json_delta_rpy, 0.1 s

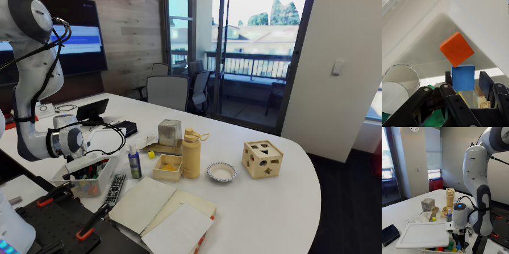R 318 215 28, -4 -6 -100, -97 23 2, 41. Camera -8 -532 643, 78 45 -44, 49 -87 -1

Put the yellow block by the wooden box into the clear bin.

{"arm": {"position": {"x": 1.0, "y": 0.3, "z": 24.3}, "grip": 0.46}}
